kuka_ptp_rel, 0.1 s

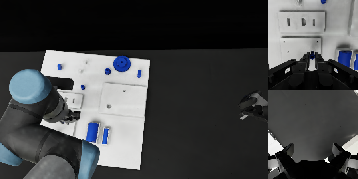R joints -203 -116 115 -90 -91 17, 337 -254 309, 1 -2 -100, -65 -76 1, 85. L joints -201 -85 131 -136 -90 -13, 427 233 60, 0 0 -100, -12 -99 0, 11. Camera 224 19 848, 36 -1 -93, -2 -100 0

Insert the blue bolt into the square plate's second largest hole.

L: PTP_REL {A1 -0.01, A2 0.10, A3 0.06, A4 -0.14, A5 0.00, A6 -0.02}
L: GRIP(0.0)
